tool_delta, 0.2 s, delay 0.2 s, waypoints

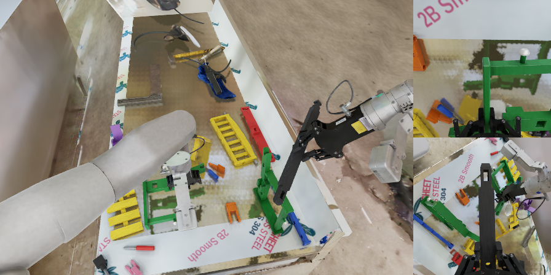R 205 424 357, -65 75 6, -70 -64 31, 24. L -60 632 404, 3 98 22, -98 8 -19, 8. Camera 694, 0 73 68, 100 0 0

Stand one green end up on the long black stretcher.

R500500501499501501476 L504507481517502495492
